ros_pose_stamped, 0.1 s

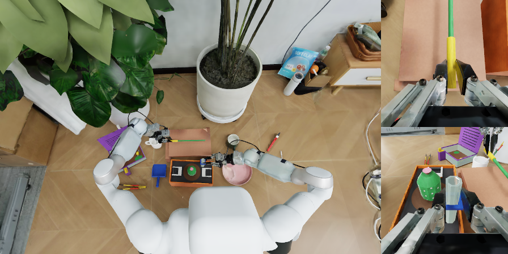R 388 -16 237, 9 92 -39, 100 -10 -1, 22. L 548 186 198, -2 -58 -82, -100 3 0, 12. Camera 44 59 1506, 41 0 -91, -5 -100 -2
right_pose: {position: {x: 0.3880, y: -0.0157, z: 0.2372}, orientation: {x: -0.619, y: -0.559, z: -0.406, w: 0.372}}
right_gripper: {position: 0.0220}
left_pose: {position: {x: 0.5479, y: 0.1857, z: 0.1981}, orientation: {x: 0.663, y: -0.685, z: 0.212, w: 0.216}}
left_gripper: {position: 0.0123}

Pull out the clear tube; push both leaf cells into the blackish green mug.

right_pose: {position: {x: 0.3883, y: -0.0119, z: 0.2884}, orientation: {x: -0.614, y: -0.559, z: -0.411, w: 0.376}}
right_gripper: {position: 0.0004}
left_pose: {position: {x: 0.5479, y: 0.1857, z: 0.1981}, orientation: {x: 0.663, y: -0.685, z: 0.211, w: 0.216}}
left_gripper: {position: 0.0000}
